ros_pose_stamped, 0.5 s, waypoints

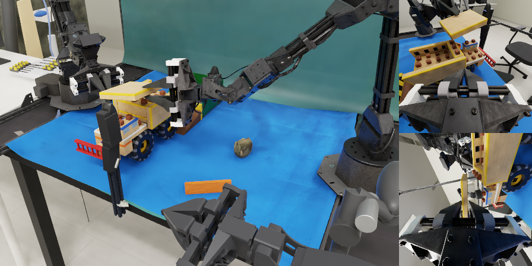R -181 21 218, -13 99 -11, -15 -13 -98, 15. L -131 201 142, -40 -85 -35, -91 42 0, 0. Camera -777 -448 546, 75 42 -51, 49 -87 0
right_pose: {position: {x: -0.1809, y: 0.0205, z: 0.2175}, orientation: {x: -0.745, y: 0.014, z: 0.100, w: 0.659}}
right_gripper: {position: 0.0152}
left_pose: {position: {x: -0.1315, y: 0.2015, z: 0.1418}, orientation: {x: 0.439, y: -0.693, z: 0.309, w: 0.481}}
left_gripper: {position: 0.0000}

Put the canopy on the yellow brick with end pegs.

right_pose: {position: {x: -0.1825, y: 0.0598, z: 0.1882}, orientation: {x: -0.700, y: 0.004, z: -0.001, w: 0.714}}
right_gripper: {position: 0.0000}
left_pose: {position: {x: -0.1314, y: 0.2014, z: 0.1416}, orientation: {x: 0.440, y: -0.693, z: 0.309, w: 0.481}}
